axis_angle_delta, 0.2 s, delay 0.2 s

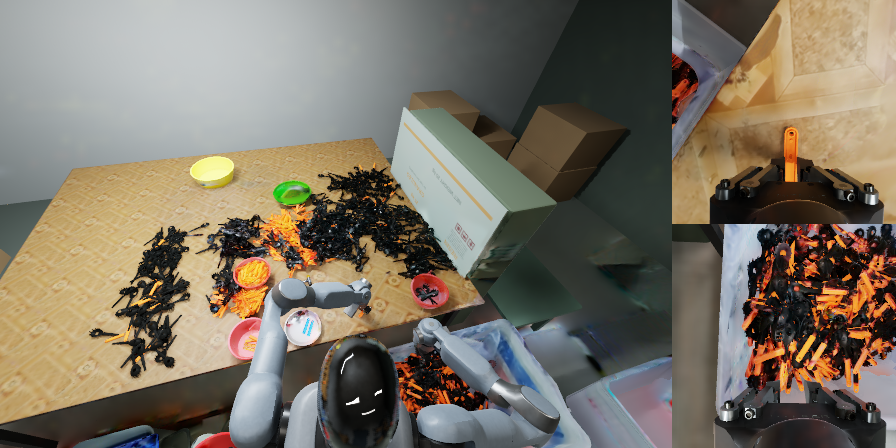R 368 -339 5, 3 -10 -99, -94 -34 1, 24. L 571 -91 11, 24 -17 -96, 58 81 0, 13. Camera -109 45 1310, 70 2 -71, 7 -100 3

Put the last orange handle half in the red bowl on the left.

right position: 0.0 0.0 0.0; gripper: 2.4
left position: -0.7 0.6 5.0; rotation: 0.44 0.79 -0.42 0.1; gripper: 0.0
